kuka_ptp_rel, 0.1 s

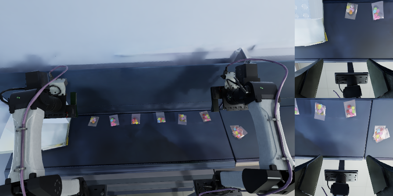R joints -4 80 93 -76 -3 -5, 279 -327 275, 47 1 -88, 2 -100 -1, 87. L joints 10 81 95 -76 5 10, 281 351 275, 46 -1 -89, -1 -100 0, 87. Camera -89 15 914, 57 -2 -82, -5 -100 -1

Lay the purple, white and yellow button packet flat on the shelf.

R: PTP_REL {A1 2.44, A2 -0.84, A3 -3.64, A4 4.01, A5 1.96, A6 2.37}
R: GRIP(80.9)
L: PTP_REL {A1 -0.49, A2 -0.87, A3 -3.95, A4 4.63, A5 0.27, A6 -0.26}
L: GRIP(81.5)
